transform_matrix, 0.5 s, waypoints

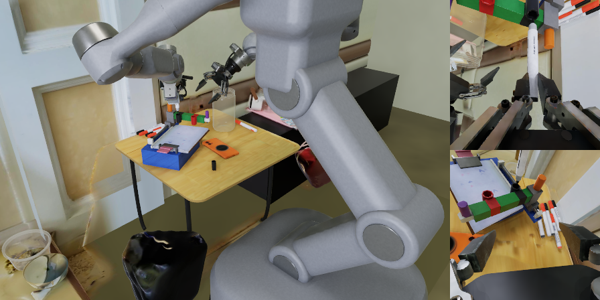R 519 -118 181, 30 70 -65, 92 -5 38, 87. L 523 16 236, 61 -54 -58, 65 76 -3, 12. Camera -568 827 713, 62 -62 -48, -70 -71 0
right matrix: -0.234 0.923 0.305 0.519 0.712 -0.051 0.701 -0.118 0.663 0.380 -0.645 0.181; gripper: 0.087
left matrix: -0.456 0.652 0.607 0.523 0.359 0.758 -0.545 0.016 -0.815 -0.030 -0.579 0.236; gripper: 0.012

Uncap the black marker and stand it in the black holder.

right matrix: -0.235 0.924 0.302 0.518 0.711 -0.048 0.702 -0.117 0.663 0.380 -0.645 0.180; gripper: 0.088
left matrix: -0.466 0.652 0.599 0.523 0.369 0.758 -0.538 0.014 -0.804 -0.029 -0.594 0.232; gripper: 0.000
